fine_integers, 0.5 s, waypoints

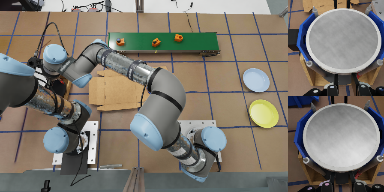R 316 466 217, 6 52 -85, 99 -11 0, 24. L 333 631 221, -5 -54 -84, -100 10 0, 25. Camera -30 -29 987, 31 -1 -95, -1 -100 1
31590,46574,21711,-20179,-18156,-5768,2409,33348,63085,22116,17972,-19789,5271,2464

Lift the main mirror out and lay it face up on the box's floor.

31296,46811,26549,-19999,-18156,-5930,2400,33376,62557,26173,17876,-19699,5361,2400
